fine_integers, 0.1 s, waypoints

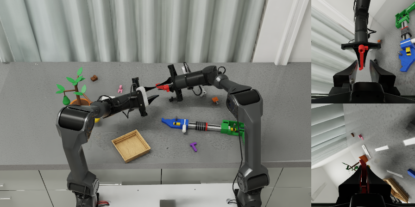R 411 9 122, 18 89 -41, -52 -27 -81, 10. L 351 48 143, 57 -81 -15, -52 -23 -82, 29. Camera -653 64 1065, 71 -2 -70, -2 -100 0
41145,887,12214,-18876,6589,1765,979,35073,4764,14347,-13451,19446,-20425,2922

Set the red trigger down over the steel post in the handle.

39778,1295,12566,-18670,6207,2575,0,35387,4128,14570,-13586,19283,-21021,2990
